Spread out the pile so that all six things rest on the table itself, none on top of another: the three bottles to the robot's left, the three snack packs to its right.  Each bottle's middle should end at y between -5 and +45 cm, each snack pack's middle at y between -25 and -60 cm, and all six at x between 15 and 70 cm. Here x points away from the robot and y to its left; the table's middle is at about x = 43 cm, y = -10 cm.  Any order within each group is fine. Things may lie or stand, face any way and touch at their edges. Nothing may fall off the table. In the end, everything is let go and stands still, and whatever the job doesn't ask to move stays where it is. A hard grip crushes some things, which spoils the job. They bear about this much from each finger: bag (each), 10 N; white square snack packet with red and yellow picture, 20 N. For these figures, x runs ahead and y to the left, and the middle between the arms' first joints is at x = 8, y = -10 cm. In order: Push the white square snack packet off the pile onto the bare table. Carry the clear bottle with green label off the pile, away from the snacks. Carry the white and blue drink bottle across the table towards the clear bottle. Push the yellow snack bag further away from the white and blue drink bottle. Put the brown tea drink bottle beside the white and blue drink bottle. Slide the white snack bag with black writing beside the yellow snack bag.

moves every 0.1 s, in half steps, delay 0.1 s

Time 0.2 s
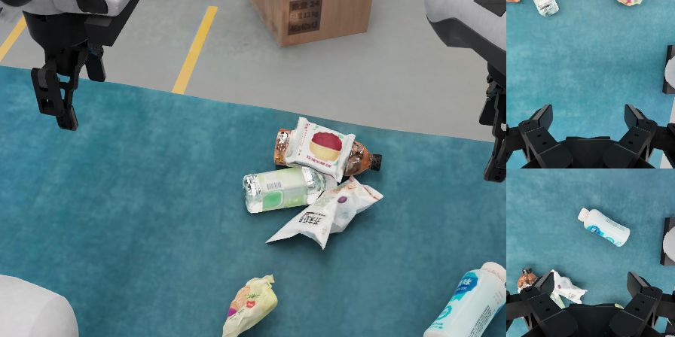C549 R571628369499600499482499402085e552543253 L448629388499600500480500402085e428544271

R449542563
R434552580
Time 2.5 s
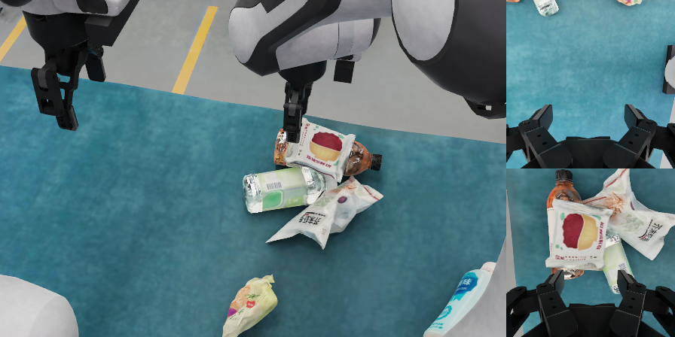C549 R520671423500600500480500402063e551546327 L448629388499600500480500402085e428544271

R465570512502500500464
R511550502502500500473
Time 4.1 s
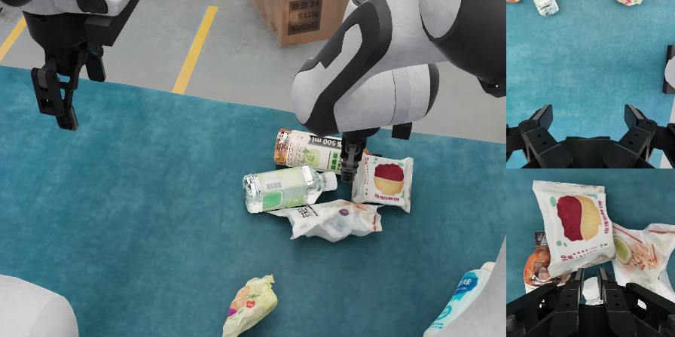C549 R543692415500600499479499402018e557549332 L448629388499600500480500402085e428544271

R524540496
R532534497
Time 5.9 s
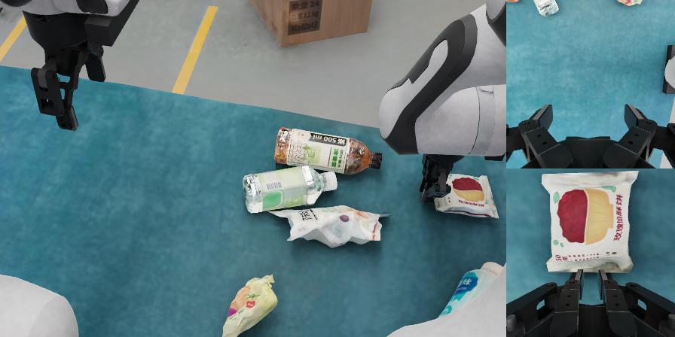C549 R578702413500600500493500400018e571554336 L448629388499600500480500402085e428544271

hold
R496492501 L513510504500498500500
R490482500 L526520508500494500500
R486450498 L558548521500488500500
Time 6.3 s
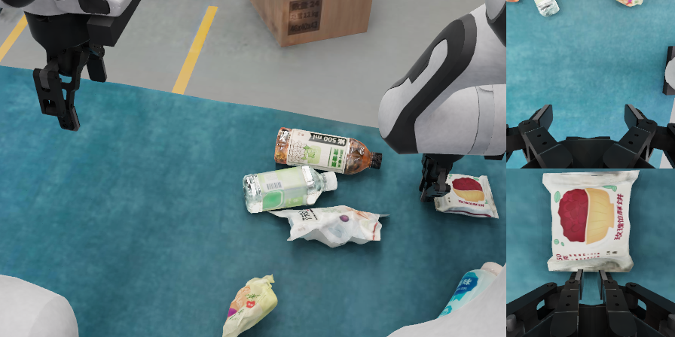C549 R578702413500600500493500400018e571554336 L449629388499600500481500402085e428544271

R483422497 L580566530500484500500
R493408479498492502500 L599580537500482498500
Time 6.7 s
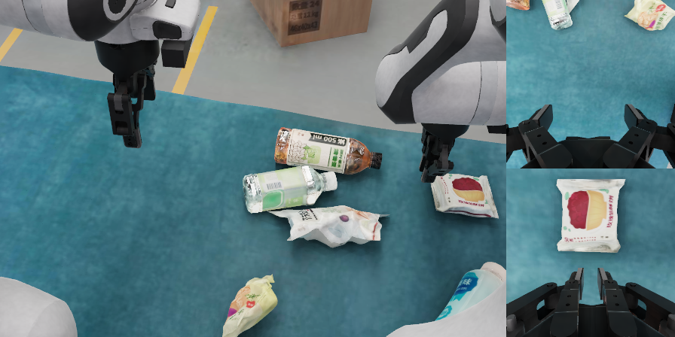C549 R575686411500600499498499400018e566546325 L467644394499600500494500400085e433539287

R512458401495454505540 L604580540500480500500
R512480376495448505540 L606580539500480500500
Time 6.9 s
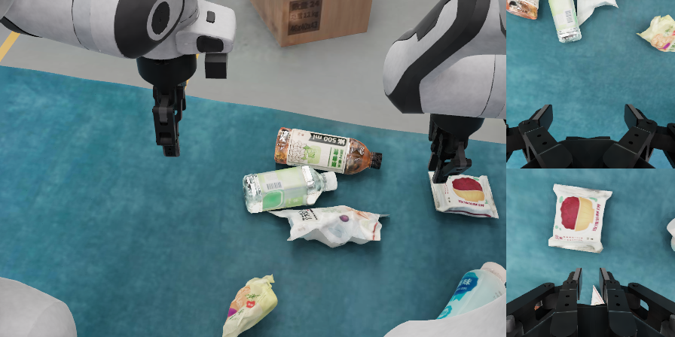C549 R577680403500600497513497401026e564541316 L477652398500600500502500400085e437537299

R516482376495444505540 L604580540500480500500
R516486374495442509540 L593576537500482500500
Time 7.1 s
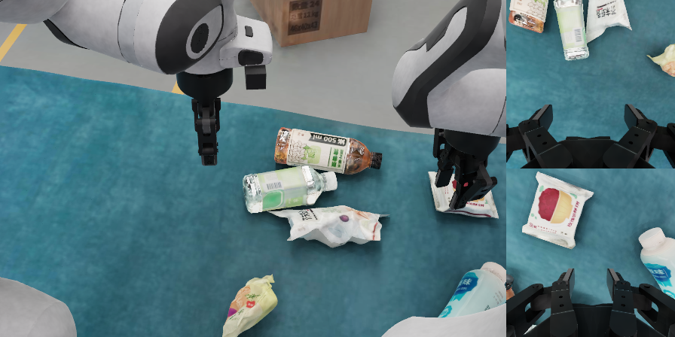C549 R578678390499600494533495406043e561538307 L489661401500600500509500400085e441537312

R518484373495442509537 L585570535502484500500
R518486386497448509529 L559546525502488500500
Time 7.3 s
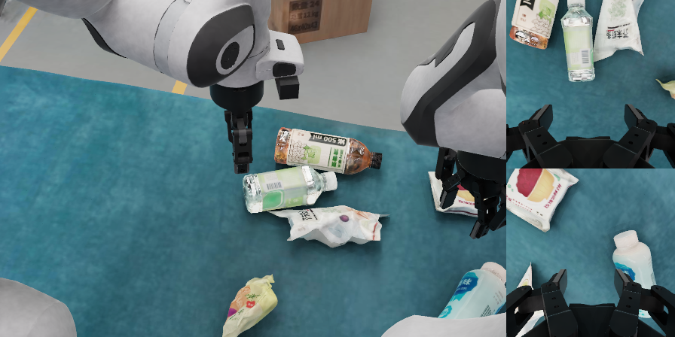C549 R580677377497600492554494416060e557536297 L498669405500600499516499401085e445539324

R513488395497454507521 L539528516500492500500
R507492430497468507512 L513508508
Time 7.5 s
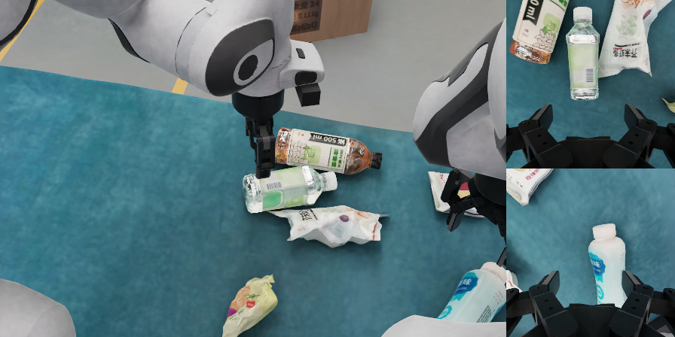C549 R582675365497599490569495428077e554535288 L504674407500600500520500402085e447542331

R505494455499482504500 L503502504
R501496484500492502500
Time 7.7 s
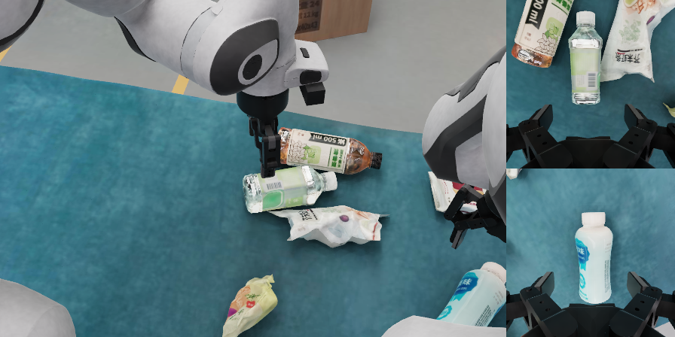C549 R583675358496599488576496435085e552536282 L505674408500600500521500402085e448542333

R501500494
hold
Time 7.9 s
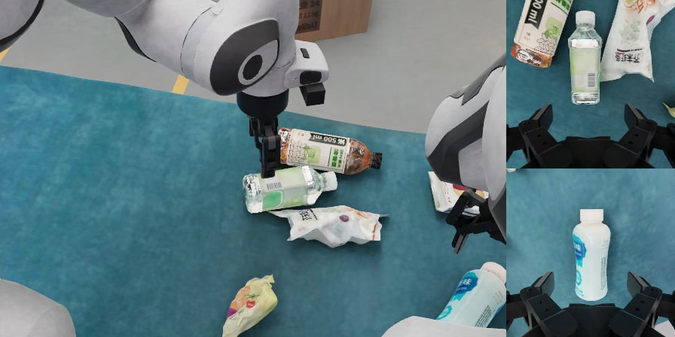C549 R583674357495599488578496437085e552536280 L505674408500600500521500402085e448542333

hold
hold
R499516496 L496516503500500500489
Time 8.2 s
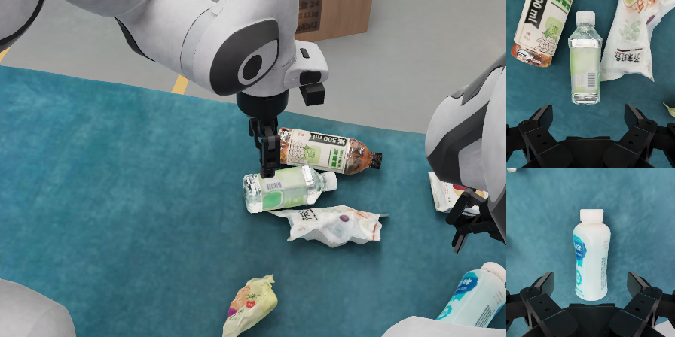C549 R583674357496599488578496437085e552536280 L505674408500600500521500402085e448542333

R497532492 L495532505500500500489
R496568488498500500500 L495570509500502500492
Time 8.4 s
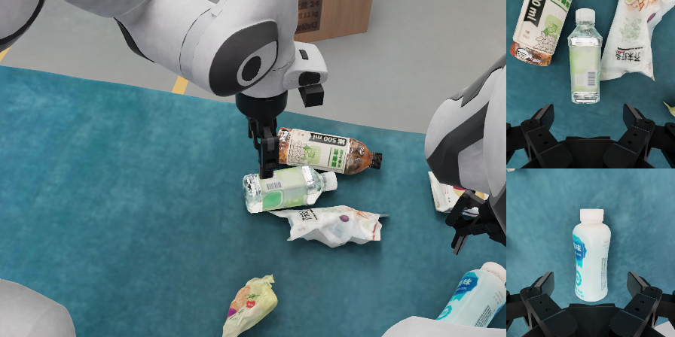C549 R583676356495599488578496437085e553536282 L505676408500600499521499402078e448543334

R496592487 L496594511
R498598488 L499598508
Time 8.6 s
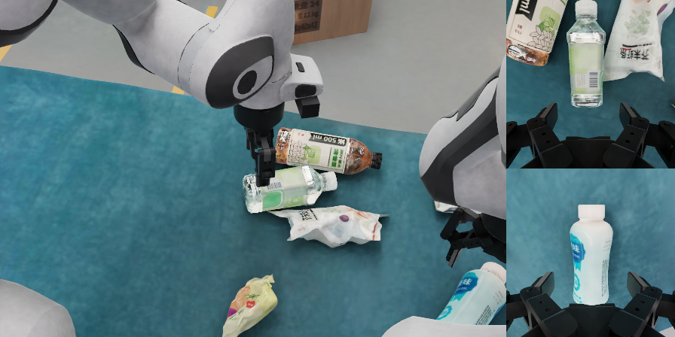C549 R582684355495599487578496437085e556536289 L504684408500600499520499402074e449545339

R498584490 L501584508
R499552496 L505554503
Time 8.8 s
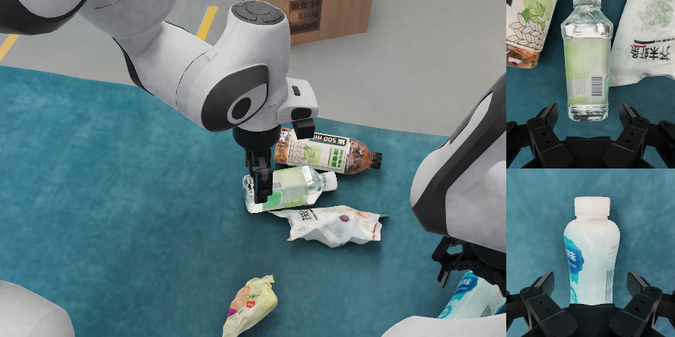C549 R581694353495599487578496437085e562537301 L503694409500600499520499402074e451550347

R500536498 L505538503
R502514500500500500460 L503516504502500500460
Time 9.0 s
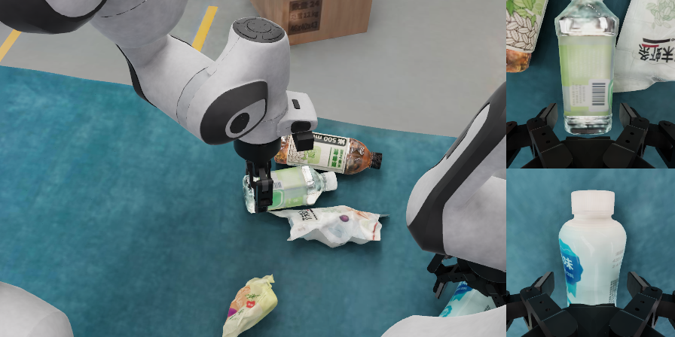C549 R581699353495599487578496437085e565539308 L504699409500600499520499402074e453552350

R502506500500500500460 L501506504502500500460
R502498500500500500460 L500500502500500500460
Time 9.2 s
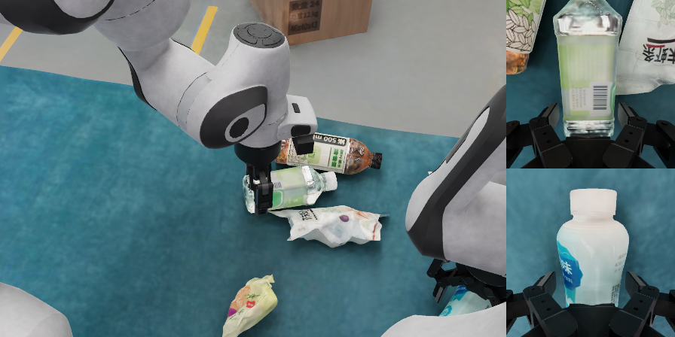C549 R581701353495599487578496437076e566539310 L504701409500600500520500402066e453553351

R500498500500500500460 L500500500500500500460
R500498500500500500460 L500500500500500500460
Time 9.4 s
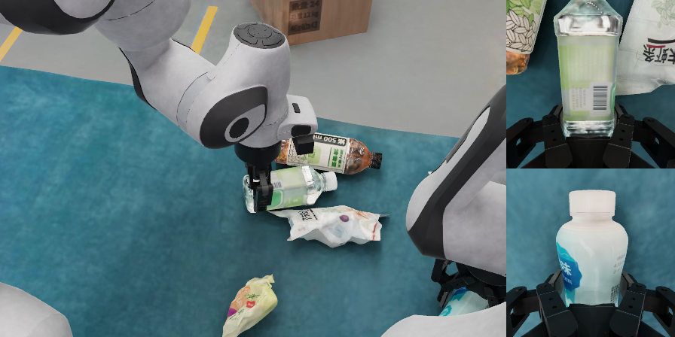C549 R581701353495599487578496437061e566539310 L504701409500600500520500402051e453553351

R500500498500500500460 L500502500500500500460
R500500498500500500460 L500502500500500500460
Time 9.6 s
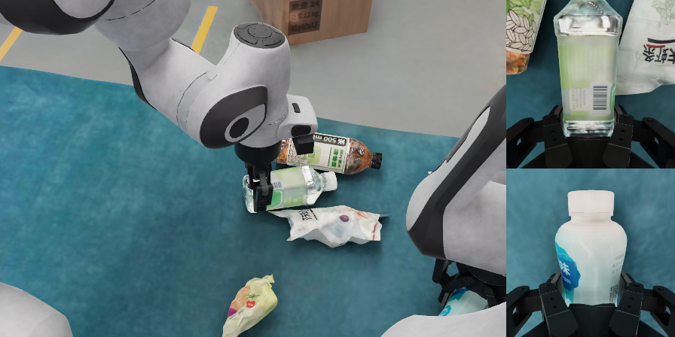C549 R581701353495599487578496437059e566539310 L504701409500600500520500402050e453553351

R498488500500500500460 L500490500
R496476501 L500476500
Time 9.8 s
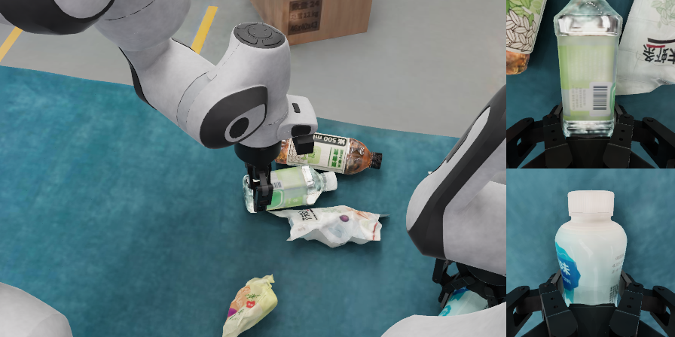C549 R581700353495599487578496437059e566539309 L504701409500600500520500402050e453553351

R475452510 L502442500
R455438520 L502416500
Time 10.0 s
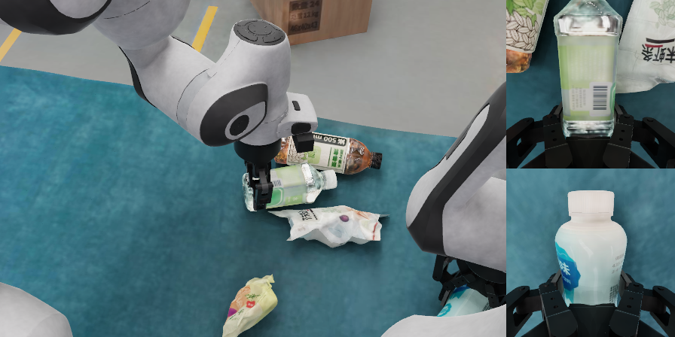C549 R581698353495599487578495437059e563538305 L504698409499600500520500402050e453551349

R418432532 L488408500
R399436539 L476416500
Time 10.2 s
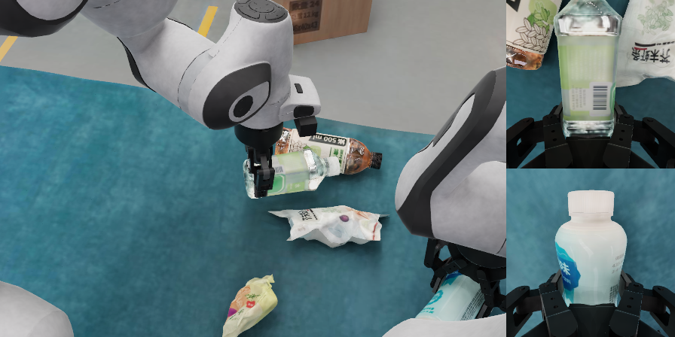C549 R575691356495599487578495438059e558536298 L503689409499600500520500402050e450547343

R387440543 L440444504
R388442545 L414466506
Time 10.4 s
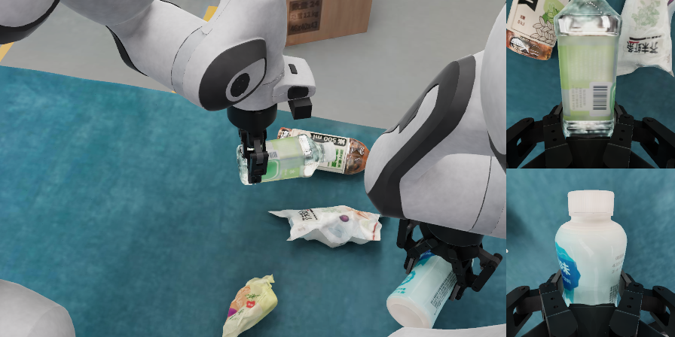C549 R564685360496599487578495438059e554536291 L500681410499600500520500402050e448544337

R390446546 L384496507
R386450547 L376510510
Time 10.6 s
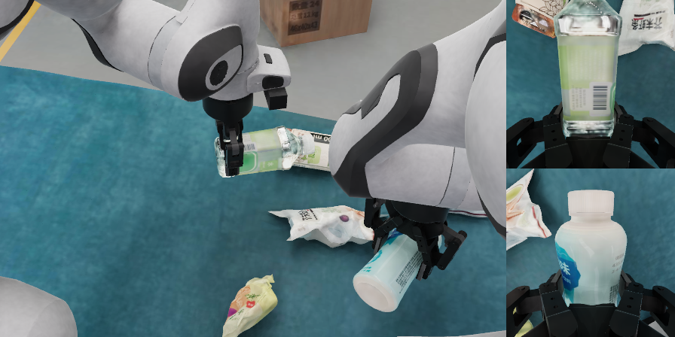C549 R552679364496599487578495438059e551536287 L489679410499600499520500402050e445542333

R382460548 L376518510
R380470548 L378520512
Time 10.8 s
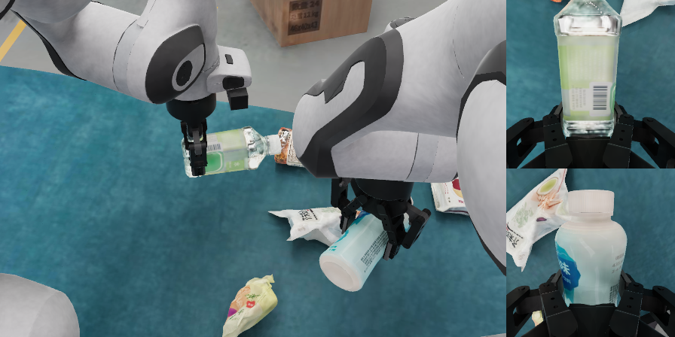C549 R540674369496599487578495438059e550536287 L475680411499600499520499402050e442541331

R380484550 L378520512
R381492552 L376520512
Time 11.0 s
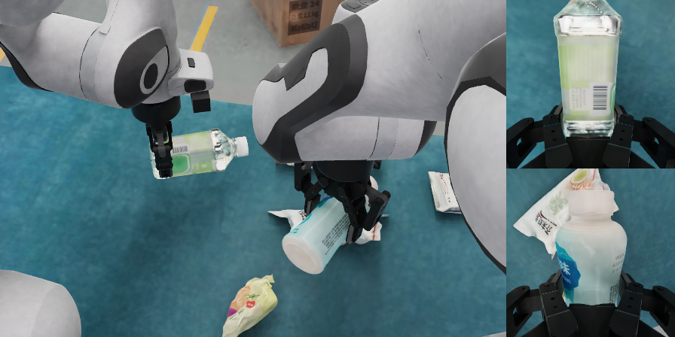C549 R530672372496599487578495438059e549536289 L465682412499600499520499402050e440541331

R381502552 L377522514
R380508550 L379524514
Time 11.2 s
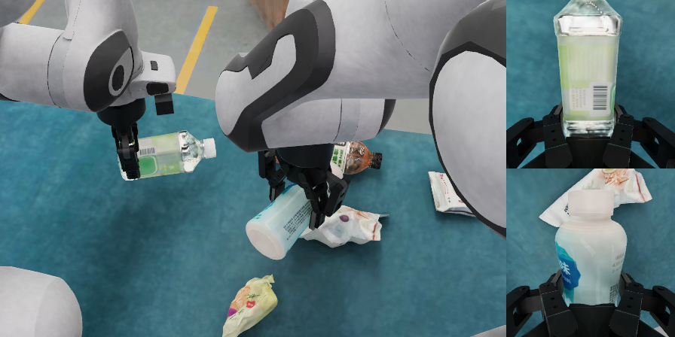C549 R518671377495599487578496437059e548536296 L451685413499600499520499402050e437541332

R390532548 L385532515
R398552545 L387538514
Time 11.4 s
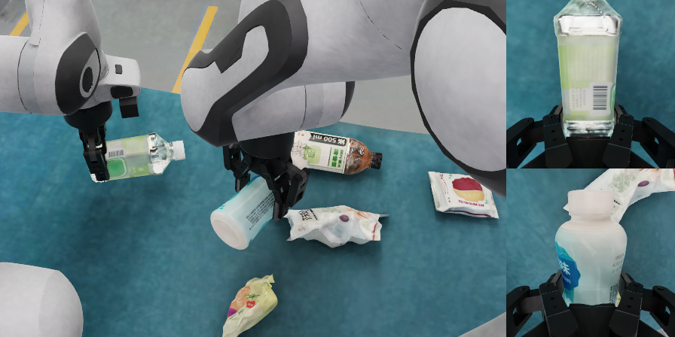C549 R502673383495599487578496438059e547539308 L435688414499600499520499402050e433542336

R413580540 L415546514
R423592537 L441548510
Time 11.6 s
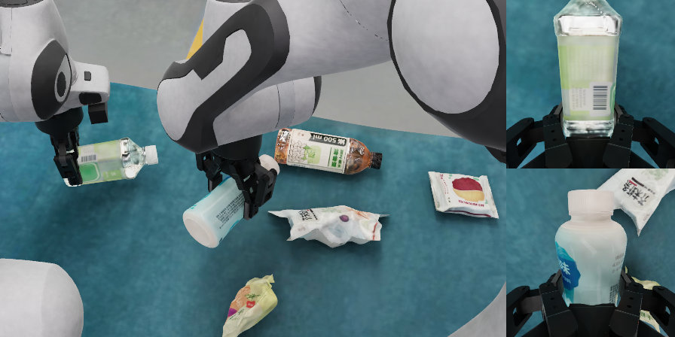C549 R492680387495599486578495437059e546543319 L423693415499600499520499402050e430544340

R446588529 L481538507
R463578522 L495526507
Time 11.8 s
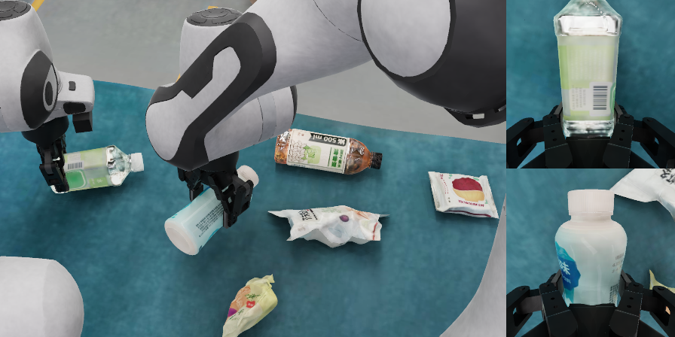C549 R485690390495599486578495437059e544550331 L418698416500600499520499402050e427547345

R482548513 L501510506502500498535
R491530508 L501502504502500500535
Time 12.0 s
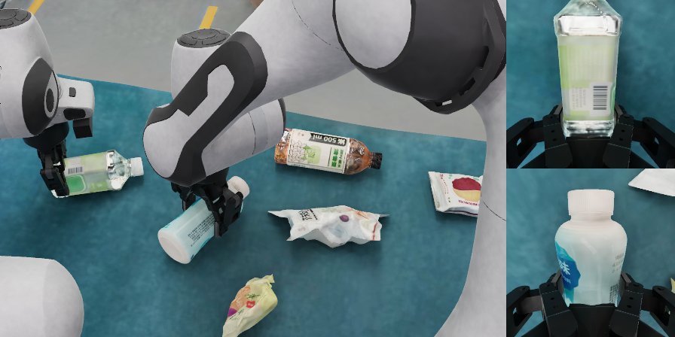C549 R482698391495599486578495437059e542555337 L418700416500600499520499402050e427548347

R497510505502500500527 L500498502502500500535
R499504504502500500527 L500500500500500500527
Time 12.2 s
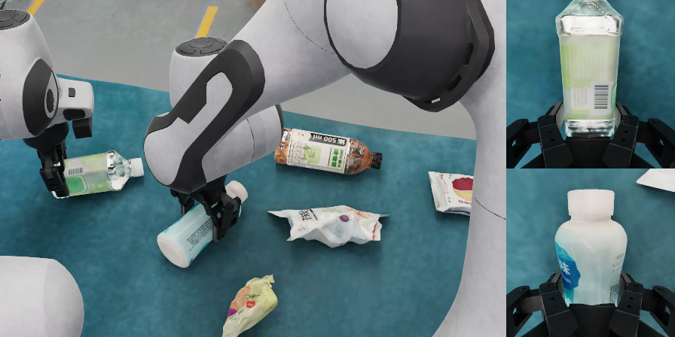C549 R481700392495599486578495437059e541556339 L418701416500600500520500402058e427548348

R499504504500502500527 L500500500500500500518
R498504500500502500519 L500500500500500500508
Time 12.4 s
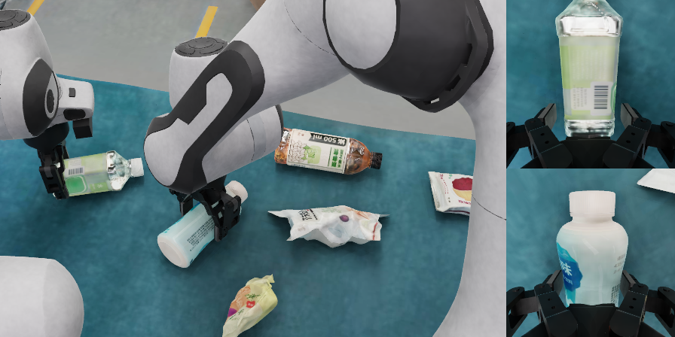C549 R481700392495599487578495437070e541556339 L418701416500600500520500402081e427548348

R498502500500500500510
hold
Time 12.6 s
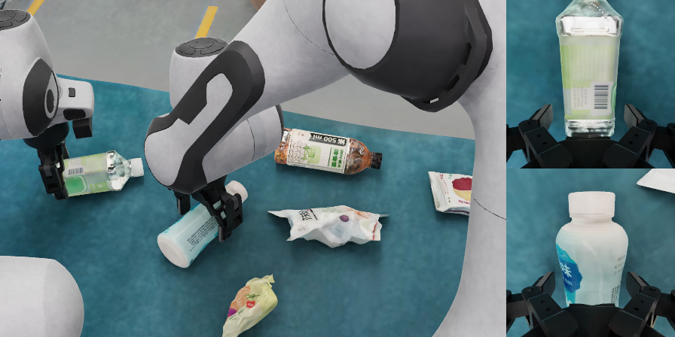C549 R481700392495599487578495437083e541557339 L418701416500600500520500402085e427548348

hold
hold
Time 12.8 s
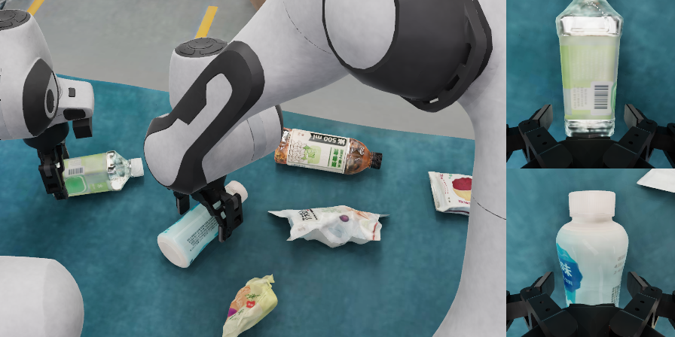C549 R481700392495599487578495437085e541557339 L418701416500600500520500402085e427548348

R500488502 L500486500
R501474504 L500472500
R503442504 L500438498
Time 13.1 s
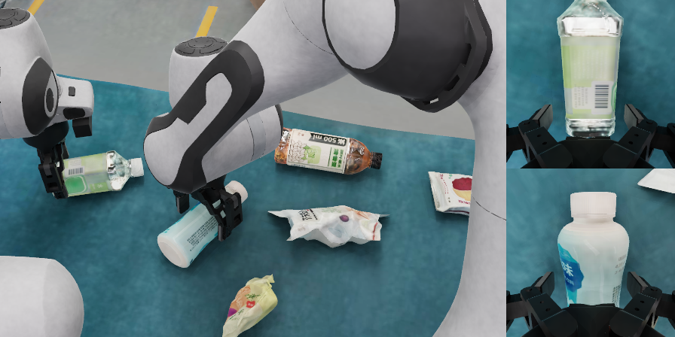C549 R481699393495599487578496437085e541556338 L418699417500600500520500402085e427547346

R505418503498502500500 L502416498
R509414482500516498500 L502402498
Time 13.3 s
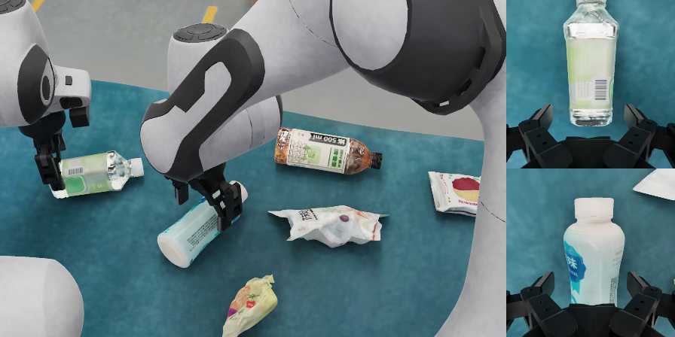C549 R481693394495599487577496437085e542553335 L418692417500600501520501402085e428544341

R512426462501528496500 L501406496
R514456423505546493460 L501438496
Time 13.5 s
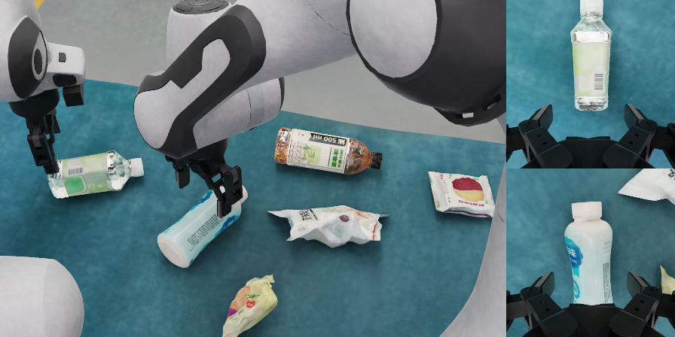C549 R482685393495599488574495433085e543549330 L418684417500600501520501402085e429541334

R515474404507560491460 L502462498
R518488388509566490461 L502490500
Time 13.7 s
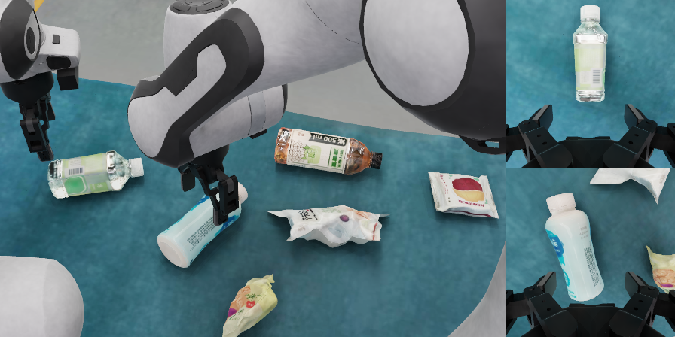C549 R484679384497599490557494418076e543543318 L418675416500600500520501402085e430539326

R518488388509568492470
R516488400509560494480
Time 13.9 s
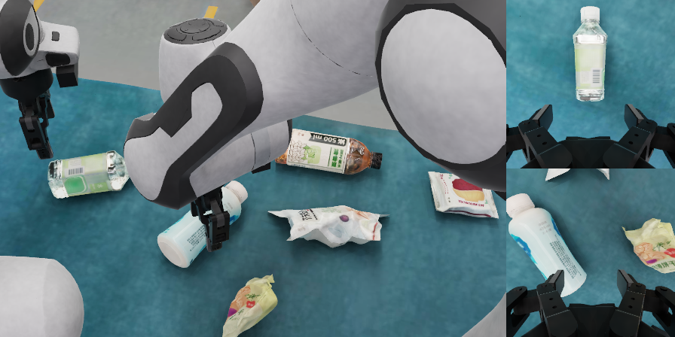C549 R485678372498600494534495406058e543539307 L418674416500600500520500402085e431539326

R516490410509554494489
R508496440506538497500
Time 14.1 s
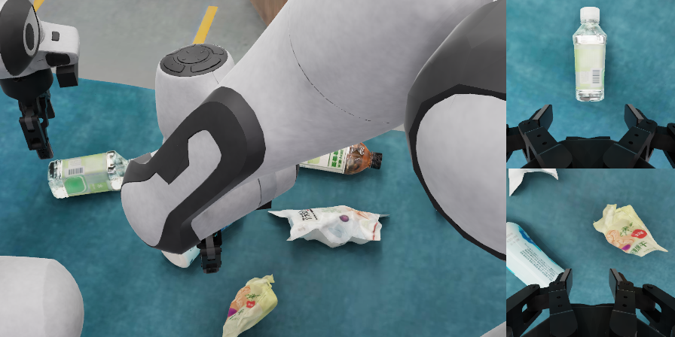C549 R487677364499600497517497402044e544537299 L418674416500600500520500402085e431539326

R508498462504522499500
R504500489500510500500
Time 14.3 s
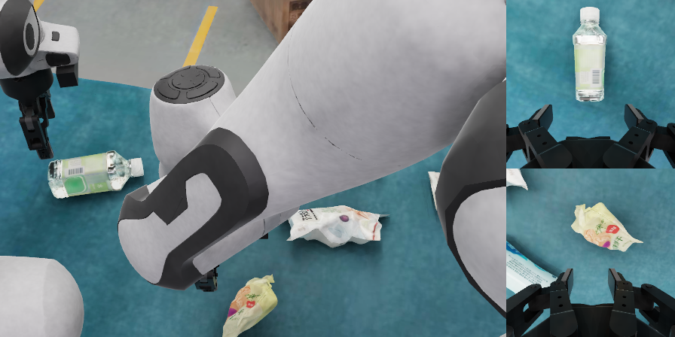C549 R488677357500600500502500400042e544536291 L418674416500600500520500402085e431539326

R504500497
hold
